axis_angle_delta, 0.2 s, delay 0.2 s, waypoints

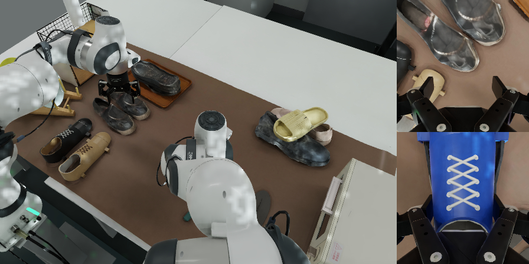R 443 -135 75, 13 12 -98, 66 -76 -1, 72. L 482 272 150, -8 5 -100, 59 -80 -9, 87. Camera -6 -375 965, 51 31 -80, 52 -85 1

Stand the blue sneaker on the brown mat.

right position: -2.9 3.0 0.3; rotation: 0.06 -0.22 -0.97 9.2; gripper: 3.3
left position: -4.6 0.1 -0.5; rotation: -0.33 0.22 -0.92 9.0; gripper: 8.8
